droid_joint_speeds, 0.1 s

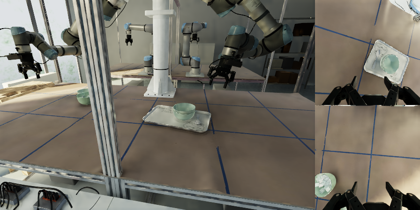R joints 91 -93 94 -89 138 -3, 481 -812 210, 4 6 -100, 8 -100 -6, 88. L joints -55 -93 -116 -108 -131 -69, 447 406 201, 6 -22 -97, 24 -95 22, 88. Camera 1417 235 458, -91 -17 -37, -18 98 0

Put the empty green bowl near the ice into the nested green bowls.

[0.00, 0.00, 0.00, 0.00, 0.00, 0.00, 0.00, 0.00, 0.00, 0.00, 0.00, 0.00, 0.00, 0.00]
